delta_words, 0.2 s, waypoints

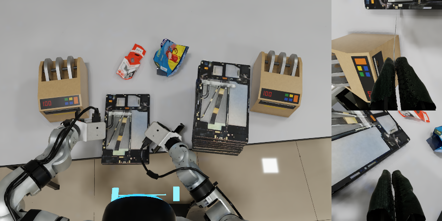R -19 895 337, -44 50 74, 62 -43 66, 0. L -249 827 320, -4 80 60, -6 60 -80, 1. Camera 944, 1 92 40, 100 -1 0

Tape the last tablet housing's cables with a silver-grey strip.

R right 0 tipaway 0 L right 30 up 17 away 25 tipaway 2 cw 19 tipleft 3 close 1
